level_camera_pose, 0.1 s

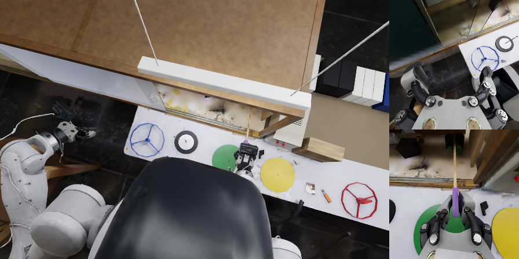R 230 965 98, 18 48 86, 98 0 -21, 13. L -414 813 185, 48 60 64, 79 2 -61, 120. Camera 1027, 0 98 18, 100 0 0
R558741275518548586598500479013 L396703296548560564579502439120

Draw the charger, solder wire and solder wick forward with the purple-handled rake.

R556742264515548586598500482000
